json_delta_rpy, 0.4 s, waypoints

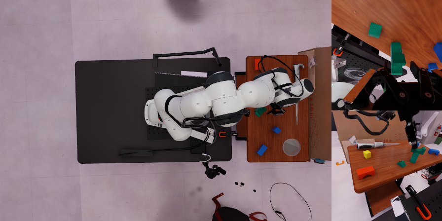R 490 32 93, -37 -36 -86, 69 -72 0, 56. Camera 9 69 2018, -3 -3 -100, 100 2 -3

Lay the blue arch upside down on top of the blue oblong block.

{"arm": {"position": {"x": 14.6, "y": -64.7, "z": 29.7}, "rotation": {"roll": -0.7, "pitch": 0.7, "yaw": 4.0}, "grip": 0.63}}
